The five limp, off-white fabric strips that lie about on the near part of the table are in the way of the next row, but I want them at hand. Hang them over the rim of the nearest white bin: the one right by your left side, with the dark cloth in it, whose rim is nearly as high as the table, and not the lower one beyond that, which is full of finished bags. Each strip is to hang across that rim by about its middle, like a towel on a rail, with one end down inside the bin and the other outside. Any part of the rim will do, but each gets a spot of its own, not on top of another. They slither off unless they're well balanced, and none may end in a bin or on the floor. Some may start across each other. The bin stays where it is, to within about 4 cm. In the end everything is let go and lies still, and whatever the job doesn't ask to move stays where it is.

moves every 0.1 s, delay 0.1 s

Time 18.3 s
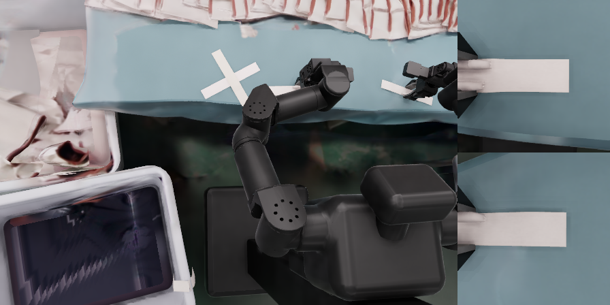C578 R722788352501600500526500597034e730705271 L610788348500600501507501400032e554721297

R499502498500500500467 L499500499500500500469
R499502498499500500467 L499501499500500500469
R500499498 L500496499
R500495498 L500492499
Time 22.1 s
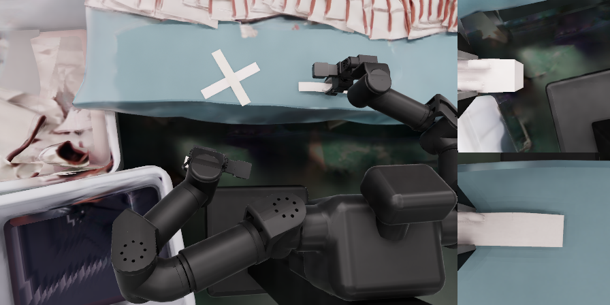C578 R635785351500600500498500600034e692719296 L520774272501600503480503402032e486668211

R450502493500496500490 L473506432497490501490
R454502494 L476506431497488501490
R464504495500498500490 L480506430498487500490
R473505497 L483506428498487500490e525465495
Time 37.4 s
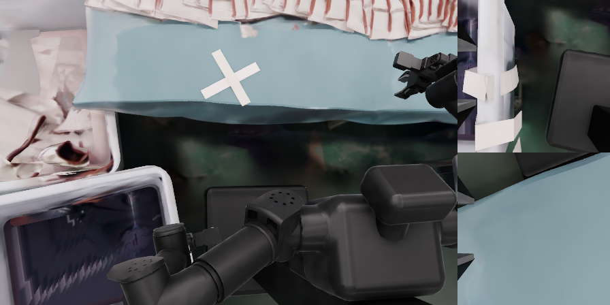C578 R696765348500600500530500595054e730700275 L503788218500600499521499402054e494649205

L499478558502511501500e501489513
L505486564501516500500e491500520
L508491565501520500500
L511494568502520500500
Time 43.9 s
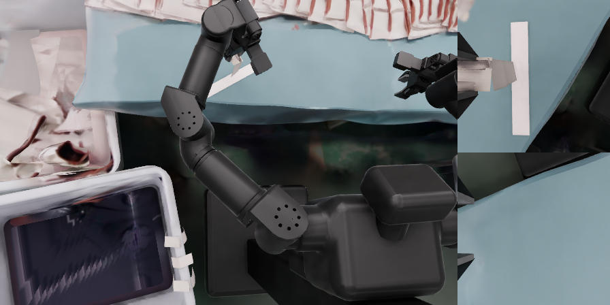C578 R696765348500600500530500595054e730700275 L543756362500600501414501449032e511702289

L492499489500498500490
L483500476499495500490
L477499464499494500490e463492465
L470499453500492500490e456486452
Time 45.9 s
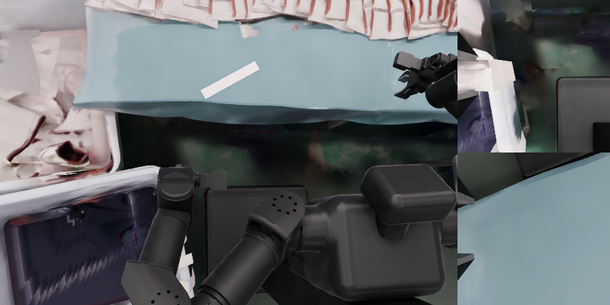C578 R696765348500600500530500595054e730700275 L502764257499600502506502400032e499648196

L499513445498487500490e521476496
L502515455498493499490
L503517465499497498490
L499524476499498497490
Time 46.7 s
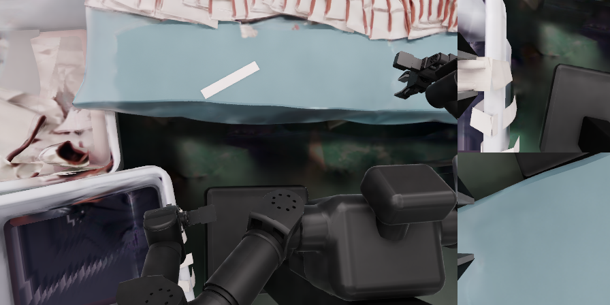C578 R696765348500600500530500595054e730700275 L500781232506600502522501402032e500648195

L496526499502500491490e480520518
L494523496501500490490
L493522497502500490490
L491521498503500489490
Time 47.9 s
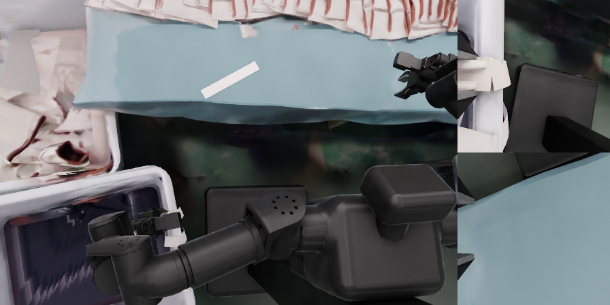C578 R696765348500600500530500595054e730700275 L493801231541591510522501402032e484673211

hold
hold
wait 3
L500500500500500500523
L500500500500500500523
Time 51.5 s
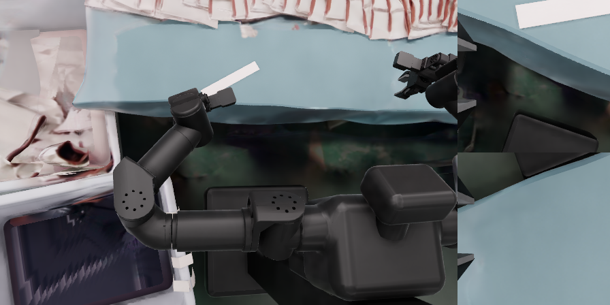C578 R696765348500600500530500595054e730700275 L519776316513599505537500407054e483690244

L538491560499494506500
L540492557498493506500
L536493549497493505500e542516562
L531493543498494505500e541506552
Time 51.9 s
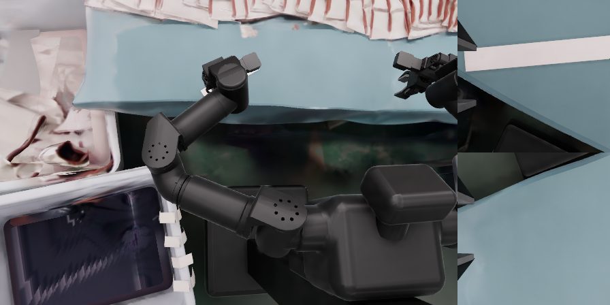C578 R696765348500600500530500595054e730700275 L534773339504600503546500411054e496705271

L520497529498495504500
L513496519499497503500
L504498509
L502499502
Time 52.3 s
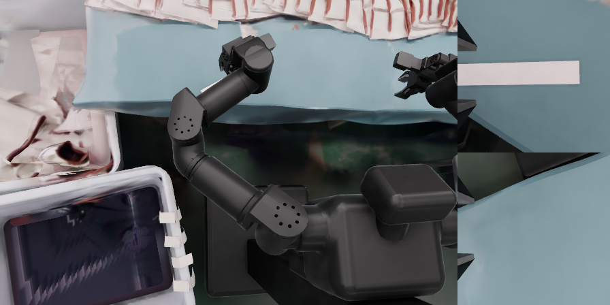C578 R696765348500600500530500595054e730700275 L542771350499600501551501414054e508706285

hold
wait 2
L501505501
L503509502
L507519504499499499500
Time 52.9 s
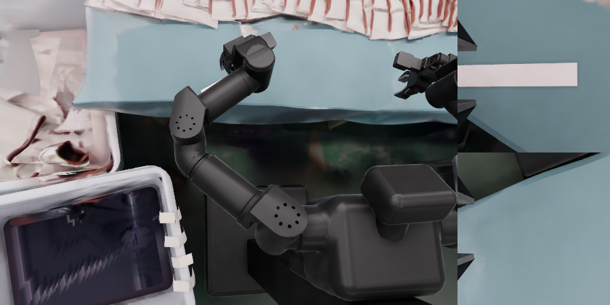C578 R696765348500600500530500595054e730700275 L543772351499600501552501414054e509706286

L509526506
L509530504499499500500
L508529503
L505523502
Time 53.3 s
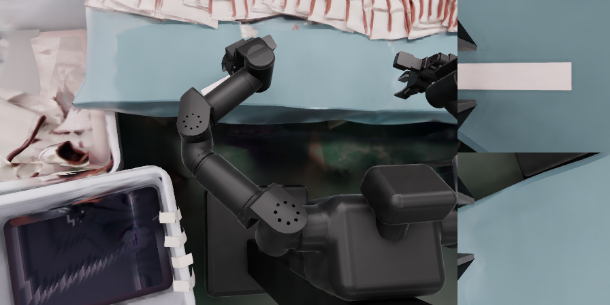C578 R696765348500600500530500595054e730700275 L546782353499600500552501415054e514712287

L502518500
L501511500
L501507499
L500503500501499499460
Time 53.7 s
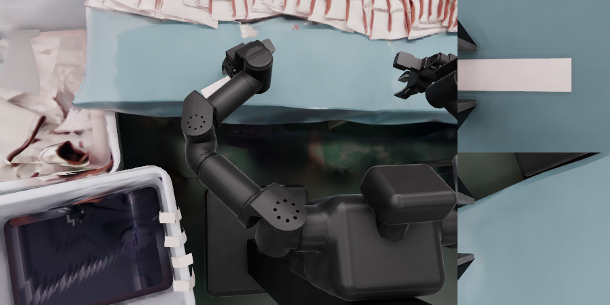C578 R696765348500600500530500595054e730700275 L547788354499600500553500415054e516715287

L500502500500499499460
L500502499500500500460
L499503498500500501469
L500503498499500501469
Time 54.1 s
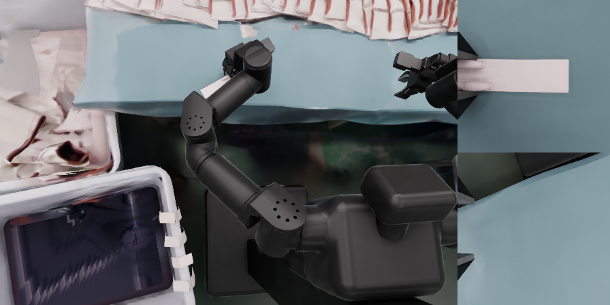C578 R696765348500600500530500595054e730700275 L547788354500600501553501415032e516716287

L500503498499500500469
L500499498
L500494498
L498482496
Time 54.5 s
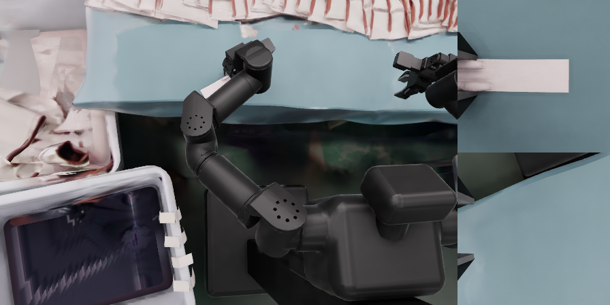C578 R696765348500600500530500595054e730700275 L547788354499600500553501415032e516715287

L497472497
L494466494
L492465490
L493473491
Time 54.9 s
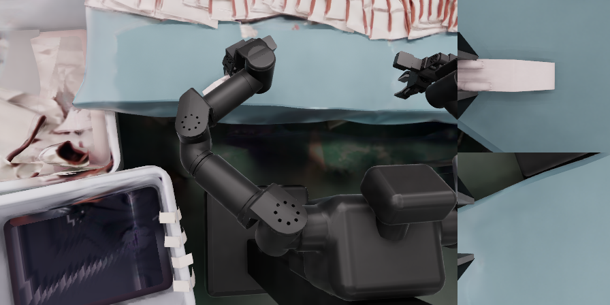C578 R696765348500600500530500595054e730700275 L545777351500600499553500415032e512710286

L495481494
L498490497
L499496500
hold
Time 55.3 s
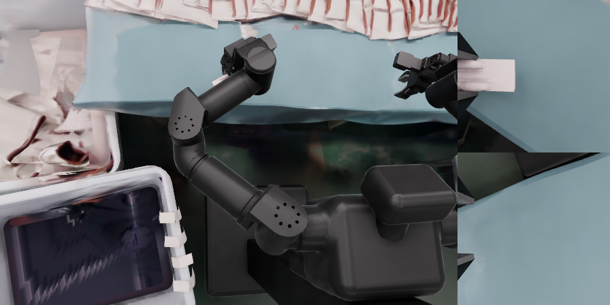C578 R696765348500600500530500595054e730700275 L543771349499600500553500415032e508706285

hold
hold
hold
hold
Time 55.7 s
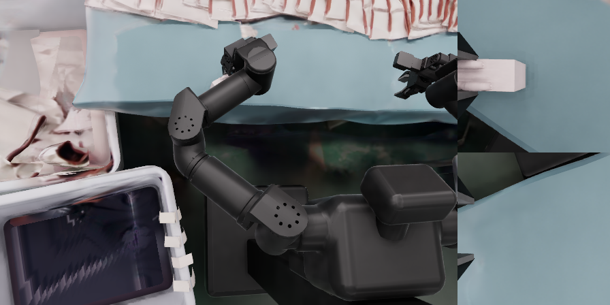C578 R696765348500600500530500595054e730700275 L543771349499600500553500415032e507706284

L495499495500502500490
L490499490500504500490
L479501479500507500490
L472502470500510500490
L463502461500511500490
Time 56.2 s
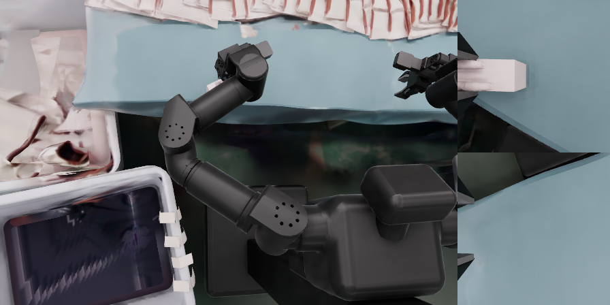C578 R696765348500600500530500595054e730700275 L537771343499600501546501411032e501704277

L460502454500513500490
L458503450500511500490
L460504448499509500490
L462504446499507501490
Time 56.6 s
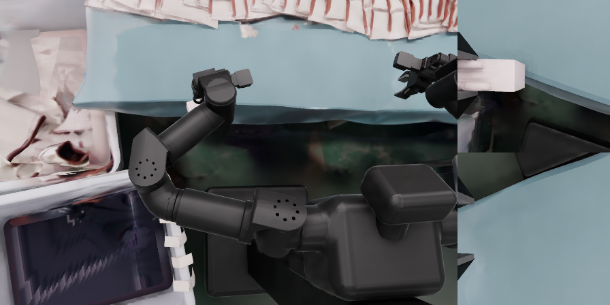C578 R696765348500600500530500595054e730700275 L521772324500600501530501405032e486696255

L464505445500506501490
L467506443500504500490
L469507440499503500490
L471507439
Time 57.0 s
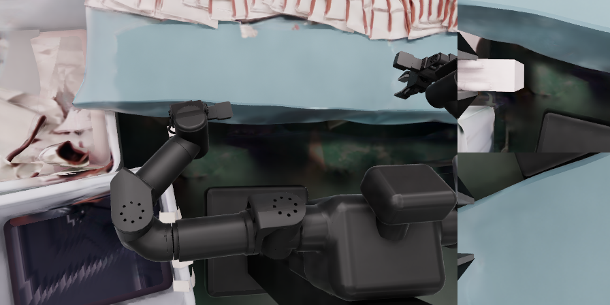C578 R696765348500600500530500595054e730700275 L507774302500600502522502403032e481680232

L473508438
L476510438e513456471
L479511438e515458479
L485515441
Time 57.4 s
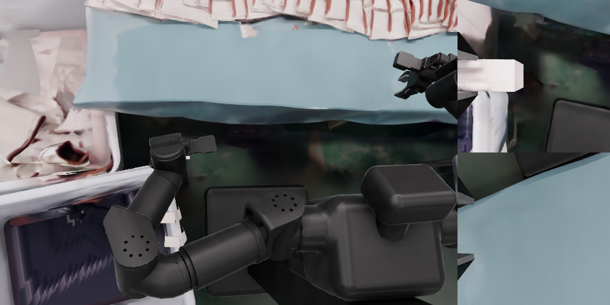C578 R696765348500600500530500595054e730700275 L496777279500600503521503402032e485664216

L492520444
L500527454
L503531461
L505532472
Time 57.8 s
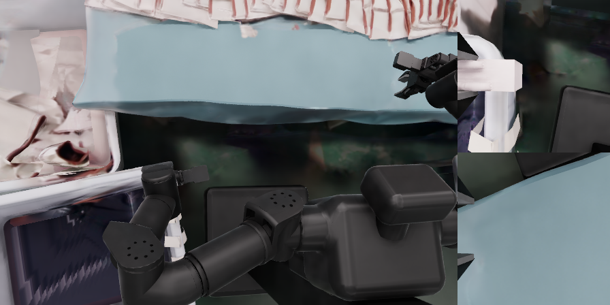C578 R696765348500600500530500595054e730700275 L493786259499600502522502402032e488658213

L505531479
L503526488
L501521493e493513514
L499513497499500500523e496508511
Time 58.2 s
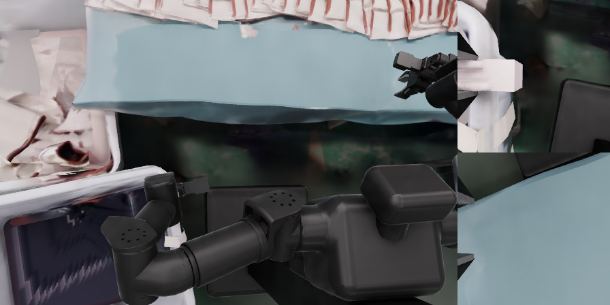C578 R696765348500600500530500595054e730700275 L495797253500600501522501402032e485664216

L500508498499500500523
L499503500500500501520
L500501500500500500506
hold
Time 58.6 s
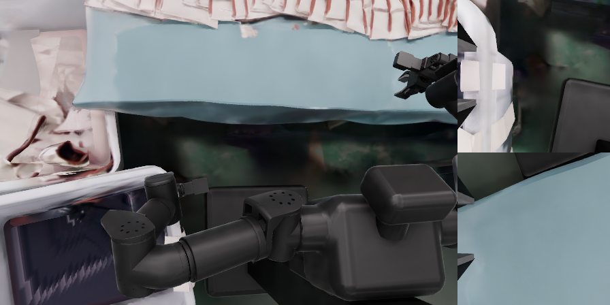C578 R696765348500600500530500595054e730700275 L494800252499600501522501402054e484666219

hold
hold
L500495499
L500490499
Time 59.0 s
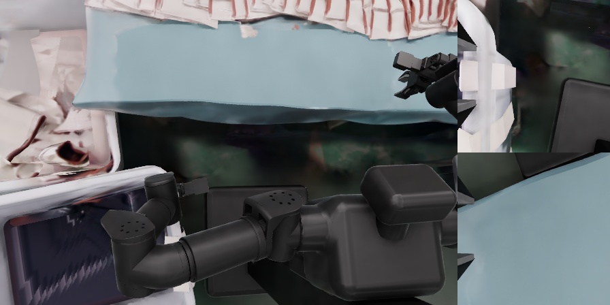C578 R696765348500600500530500595054e730700275 L494799252500600501522501402054e484665218

L500476501
L500465502
L500456503
L500451503
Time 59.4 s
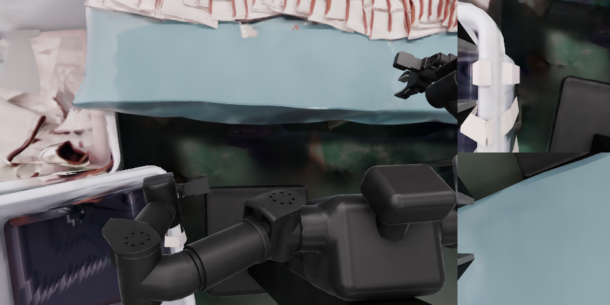C578 R696765348500600500530500595054e730700275 L494789251500600500522500402054e488656214

L500461503
L499474503e515477495
L501488502e507487501
L499496501
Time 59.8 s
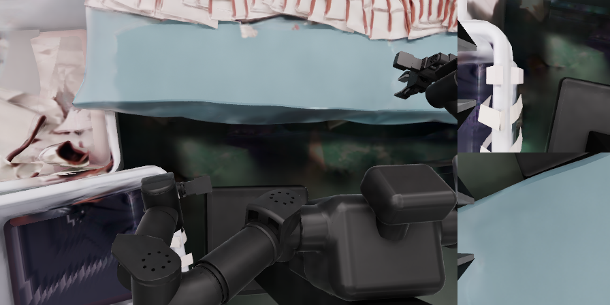C578 R696765348500600500530500595054e730700275 L494775252500600501522501403054e495645209

hold
hold
hold
hold
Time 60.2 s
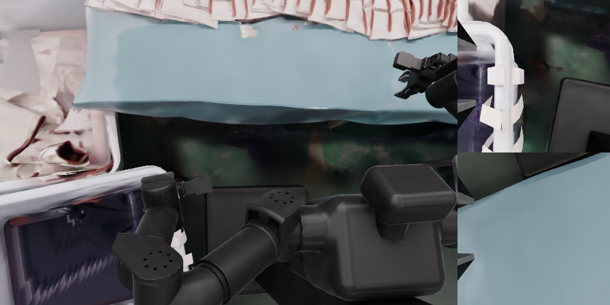C578 R696765348500600500530500595054e730700275 L494774252500600501522501402054e495644209

hold
hold
hold
hold
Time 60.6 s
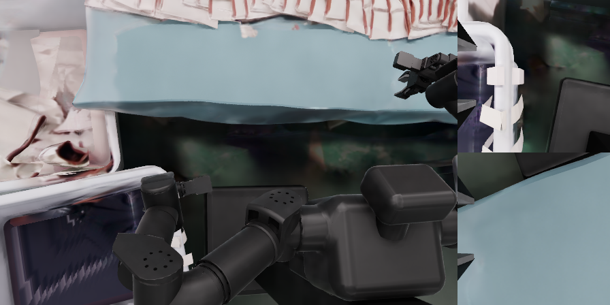C578 R696765348500600500530500595054e730700275 L494774252500600501522501402054e495644209

hold
hold
hold
hold
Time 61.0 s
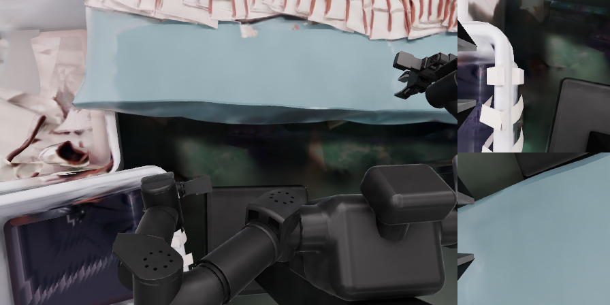C578 R696765348500600500530500595054e730700275 L494774252500600501522501402054e495644209

done
